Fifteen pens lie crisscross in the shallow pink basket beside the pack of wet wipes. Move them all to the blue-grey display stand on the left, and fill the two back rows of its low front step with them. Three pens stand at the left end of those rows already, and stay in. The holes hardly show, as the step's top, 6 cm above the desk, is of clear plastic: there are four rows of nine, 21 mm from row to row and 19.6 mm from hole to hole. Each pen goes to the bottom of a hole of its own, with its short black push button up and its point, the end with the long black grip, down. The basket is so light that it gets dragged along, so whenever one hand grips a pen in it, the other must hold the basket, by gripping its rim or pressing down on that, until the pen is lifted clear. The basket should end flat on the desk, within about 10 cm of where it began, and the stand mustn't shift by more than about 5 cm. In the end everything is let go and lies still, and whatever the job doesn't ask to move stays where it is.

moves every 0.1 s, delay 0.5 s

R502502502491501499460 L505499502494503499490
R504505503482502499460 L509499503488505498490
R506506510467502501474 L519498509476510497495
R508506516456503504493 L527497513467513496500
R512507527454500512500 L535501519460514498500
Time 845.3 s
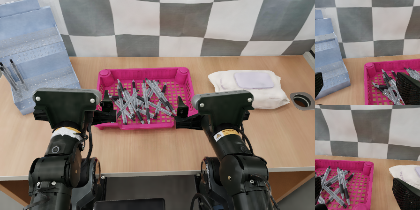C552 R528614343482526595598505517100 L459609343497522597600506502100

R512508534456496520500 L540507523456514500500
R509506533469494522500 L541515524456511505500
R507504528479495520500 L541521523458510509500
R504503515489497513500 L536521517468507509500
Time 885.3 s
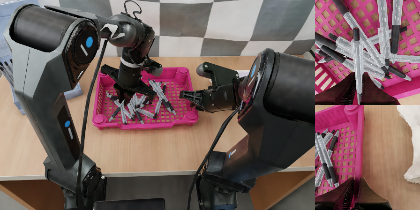C552 R530640358465580549592538504007 L479636360480598496586515451009

R499503497 L467447540548481482500
R499503497 L450450536547477487500
R499503497 L437453532546474491500
R499503497 L424466522541471497500
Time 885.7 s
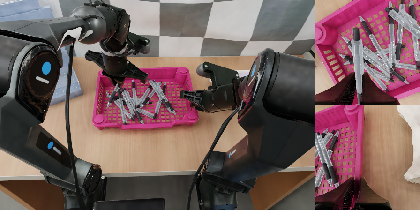C552 R530640358465580549592538504007 L475622368501595530594510466009

R499503497 L417476513535468500500
R499503497 L414489500528467504500
R499503497 L413496491522467506500
R499503497 L421506487515472507500
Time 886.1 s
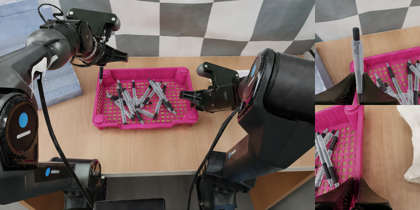C552 R530640358465580549592538504007 L459609379501568573600504495009

R499503497 L429511487511476507500
R499503497 L449510497508485505500
R499503497 L466508506506493503500
R499503497 L483502508504498502500
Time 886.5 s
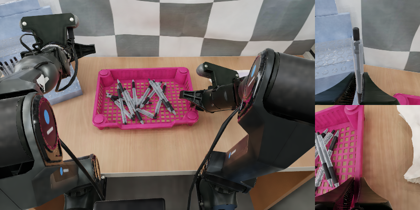C552 R530640358465580549592538504007 L432606380470542586595502532009

R499503497 L492496507503500502500
R499503497 L496491505503500502500
R499503497 L497490505503500502500
R499503497 L497490505503500502500
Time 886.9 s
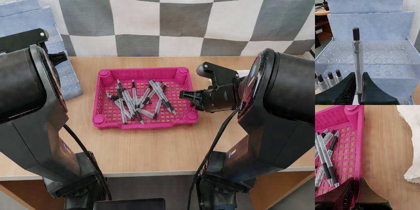C552 R530640358465580549592538504007 L412612377450534580585504552009

R499503497 L497490505503500502500
R499503497 L497492504
R499503497 L499496502
R499503497
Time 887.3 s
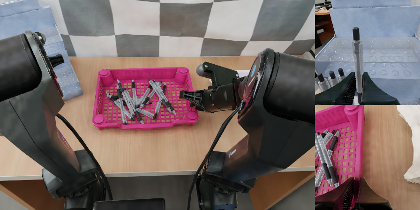C552 R530640358465580549592538504007 L411614377450534580585504552009

R499503497
R499503497
R499503497
R499503497 L501502500
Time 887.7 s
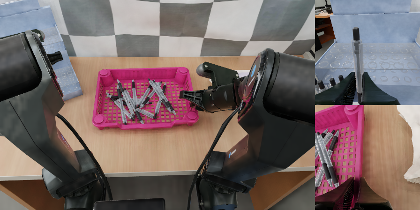C552 R530640358465580549592538504007 L411611378450531581585504552009

R499503497 L502504501500499501500
R499503497 L502507500
R499503497 L502509498
R499503497 L502512496
R499503496 L502514496
R499503497 L502512497
R499503497 L502511497
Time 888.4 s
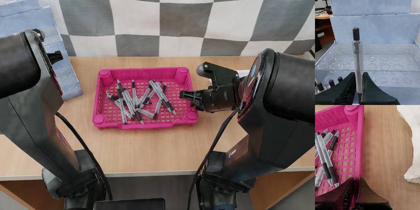C552 R530640358465580549592538504007 L411611379449530581585504552009

R499503497 L502511496499500498500
R499503497 L502513496
R499503497 L502514496499500497500
R499503497 L501514496
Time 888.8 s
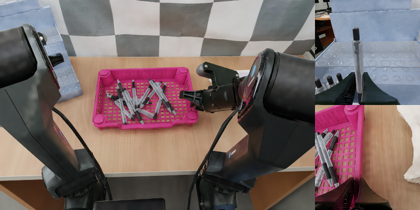C552 R530640358465580549592538504007 L410614379448529580585505553009

R499503497 L501513496
R499503497 L501513496
R499503497 L501513496500500498500
R499503497 L501511496
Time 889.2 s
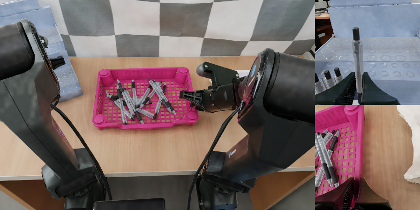C552 R530640358465580549592538504007 L411616379449530581585504553009

R499503497 L501511496
R499503497 L501511496500500498500
R499503497 L501512496500500497500
R499503497 L501513496500500497500
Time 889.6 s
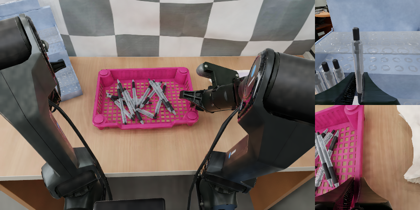C552 R530640358465580549592538504007 L410620379449530581585503553009

R499503497 L502513496500500497500
R499503497 L502513496500500497500
R499503497 L502512496500500497500
R499503497 L501512496500500497500
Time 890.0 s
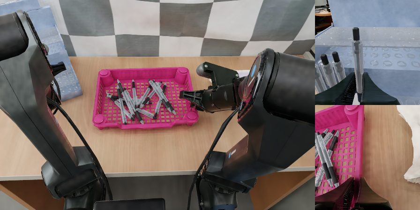C552 R530640358465580549592538504007 L410622379449530581585501553009

R499503497 L501511496
R499503497 L502508496
R499503497 L502505496
R499503497 L503504496
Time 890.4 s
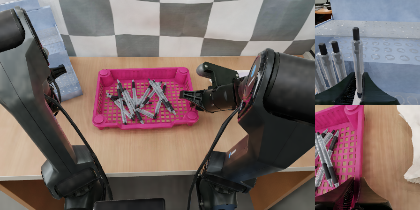C552 R530640358465580549592538504007 L410625378450530581585498553009

R499503497 L503504496
R499503497 L503504496
R499503497 L502503497
R499503497 L501502498
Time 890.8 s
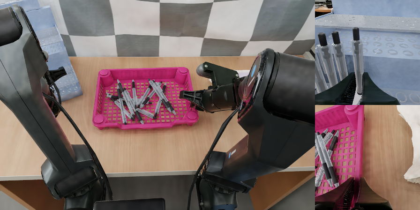C552 R530640358465580549592538504007 L409627378450530581585497553009

R499503497
R499503497
R499503497 L500501499500500500505
R499503497 L500501499500500500505
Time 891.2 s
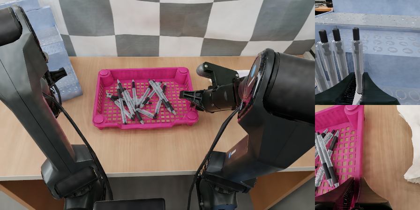C552 R530640358465580549592538504007 L410627378450531581585497553009

R499503497
R499503497
R499503497
R499503497
R499503497 L506496492
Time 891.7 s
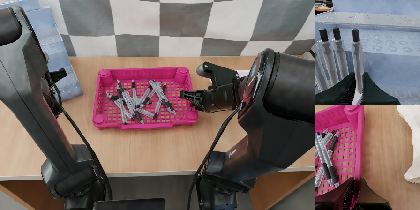C552 R530640358465580549592538504007 L410627377451531581585497553012

R499503497 L512492483499501500500
R499503497 L531489488492511508516
R499503497 L547490498485521516516
R499503497 L558494509479531526537
R499503497 L562498514476536531531
R499503497 L562500512477538534517
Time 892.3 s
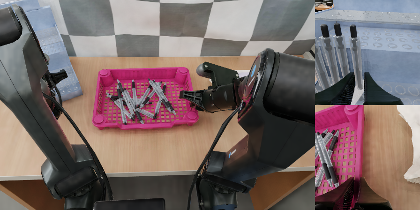C552 R530640358465580549592538504007 L411627375451532581585497553012

R499503497 L560499510478539536500
R499503497 L556498505481539537500
R499503497 L554498501483539538500
R499503497 L551499495485539538500
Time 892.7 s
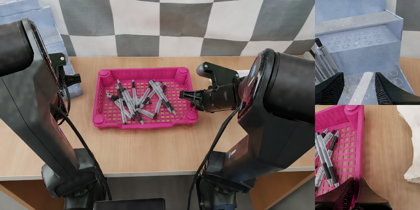C552 R530640358465580549592538504007 L428624376467537587594523525057

R499503497 L548500491486539538500
R499503497 L543500487487539539500
R499503497 L540500484488540539500
R499503497 L535501481489540539500
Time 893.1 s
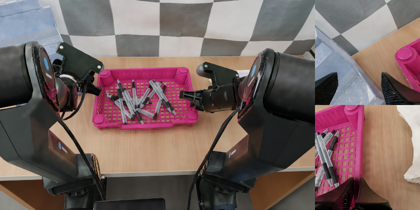C552 R530640358465580549592538504007 L448625378490549586577559475059

R499503497 L531501479490540539500
R499503497 L526501477490540539500
R499503497 L521501476491540539500
R499503497 L517500475492540538500
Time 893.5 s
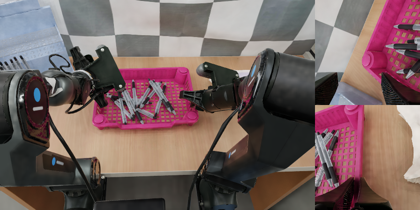C552 R530640358465580549592538504007 L463627374504562579528575440059

R499503497 L513499474492541538500
R499503497 L509497475492541537500
R499503497 L505496475493540537500
R499503497 L502495480494532530500
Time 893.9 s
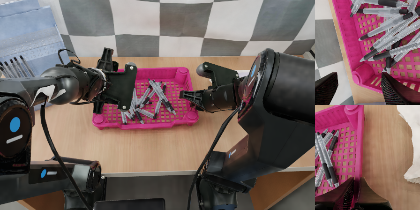C552 R530640358465580549592538504007 L473628366510574567466566433059

R499503497 L499494485496525523500
R499503497 L498494492498514514500
R499503497 L499495495499507507500
R499503497 L499495498500503503500
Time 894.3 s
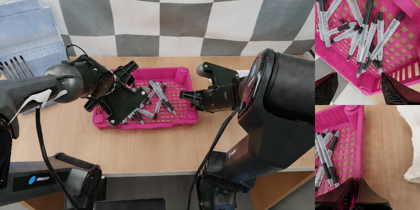C552 R530640358465580549592538504007 L477629358507583555418537456059

R499503497 L499495499
R499503497 L499495499
R499503497 L499495499
R499503497 L499496499
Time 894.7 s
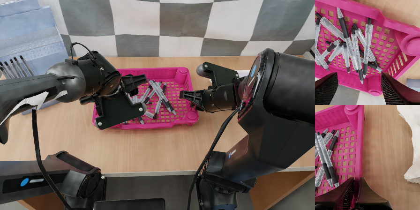C552 R530640358465580549592538504007 L476629354502586551406519473059

R499503497 L500498499
R499503497
R499503497
R499503497
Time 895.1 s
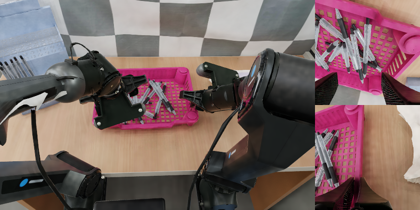C552 R530640358465580549592538504007 L476628354502586551405518474059

R499503497
R499503497 L499511504499501501460
R499503497 L497522507499503503460
R499503497 L499536508498504503474
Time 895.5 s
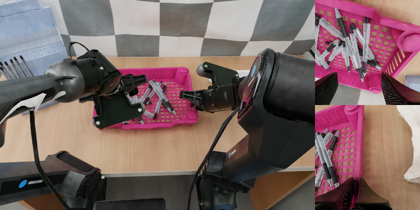C552 R530640358465580549592538504007 L476627354502586551405517475059

R499503497 L499546507498504503493
R499503497 L500541505499503501500
R499503497 L501532502
R499503497 L501522501
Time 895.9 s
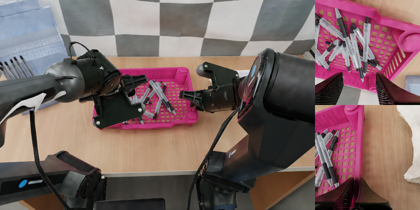C552 R530640358465580549592538504007 L476628355502585552405518475025

R499503497 L501518499
R499503497 L500515497
R499503497 L500513496
R499503497 L500511495
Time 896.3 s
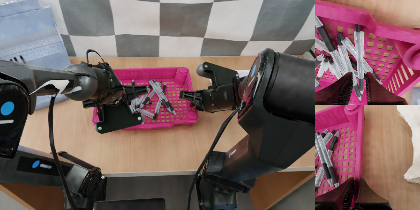C552 R530640358465580549592538504007 L476641357501586550403513479018

R499503497 L500509495
R499503497 L500508495497500500500
R499503497 L499508495497500500500
R499503497 L499508495497500500500
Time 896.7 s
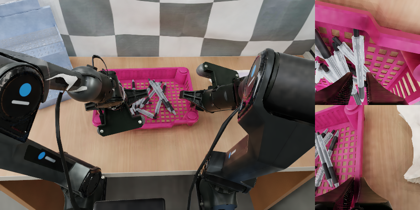C552 R530640358465580549592538504007 L476644358501586552403514480018

R499503497 L500506496
R499503497 L500504497
R499503497 L500502498
R499503497
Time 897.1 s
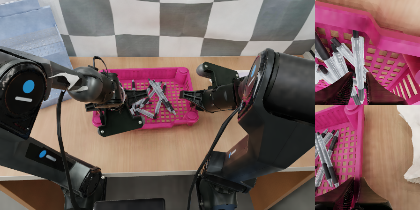C552 R530640358465580549592538504007 L476644358501586551403514479018

R499503497
R499503497 L499501499500500500489
R499503497 L499500499500500500489
R499503497 L497501499
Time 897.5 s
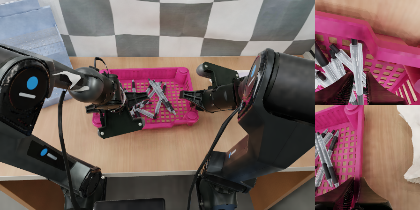C552 R530640358465580549592538504007 L476646358502587550403514480018

R499503497 L497501499
R499503497 L497501499
R499503497 L497501499
R499503497 L498496500
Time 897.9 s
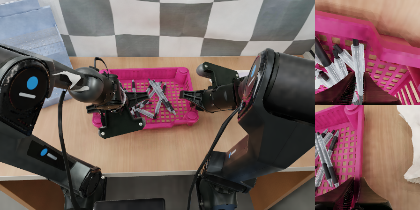C552 R530640358465580549592538504007 L477646358504586550403516480009

R499503497 L498491501
R499503497 L498486502
R499503497 L500481504
R499503497 L502473505503499498500
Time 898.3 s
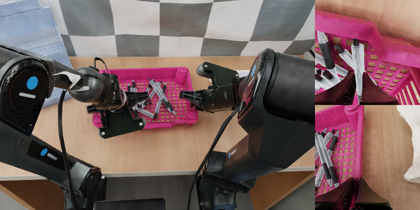C552 R530640358465580549592538504007 L477646358504586550403515480009

R500503497 L504466507504499497500
R499503497 L506458509504493493500
R499503497 L506454510504487489500
R499503497 L504460515506476479500
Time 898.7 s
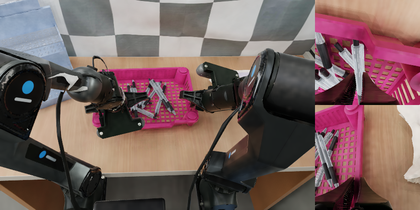C552 R530640358465580549592538504007 L476644356501588548403512479009

R499503497 L502468519509468471500
R499503497 L499472524512462465500
R499503497 L498472529514460462500
R499503497 L494471530515460461500
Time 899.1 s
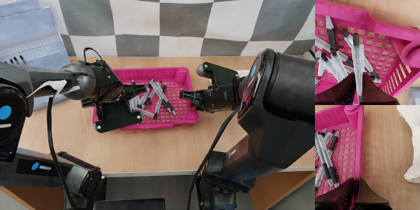C552 R530640358465580549592538504007 L475635357501587549405516473009

R499503497 L491470530516460461500
R499503497 L486469529517460460500
R499503497 L483468529517460460500
R499503497 L478467528518460460500
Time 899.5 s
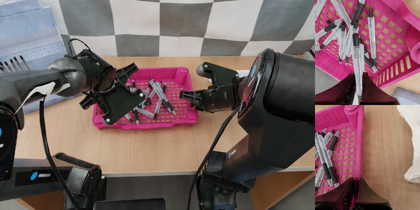C552 R530640358465580549592538504007 L473629362505583556432544441009

R499503497 L473467527518460461500
R499503497 L468467525519460461500
R499503497 L464468524520460461500
R499503497 L458469521521460461500
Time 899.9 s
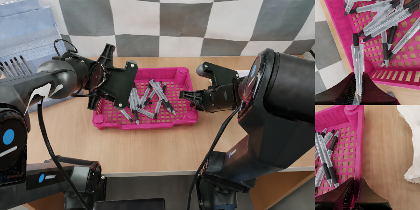C552 R530640358465580549592538504007 L468624369507573568486569428009

R500503497 L454471518522461462500
R499503497 L451474514523462463500
R499503497 L450475511524464464500
R499503497 L447476506526463465500
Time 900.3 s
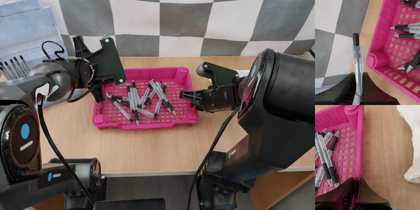C552 R530640358465580549592538504007 L459618375499560580546571447009

R499503497 L444477502528463465500
R499503497 L442482501527466470500
R499503497 L442486501526469474500
R499503497 L454491508520481484500
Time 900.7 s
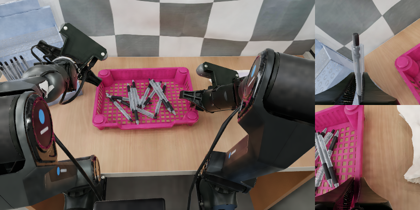C552 R530640358465580549592538504007 L442613378482548586586550490009

R499503497 L465495513514490493500
R499503497 L481491514510497499500
R499503497 L491484513508500502500
R499503497 L496480511508501503500
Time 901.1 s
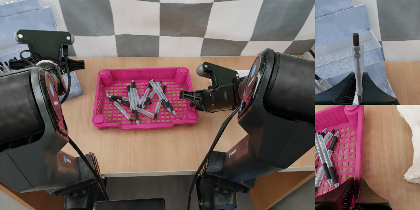C552 R530640358465580549592538504007 L424611378462538584592514535009

R499503497 L496480510507500503500
R499503497 L496480510507500503500
R499503497 L496480510507500503500
R500503497 L496482508506500503500
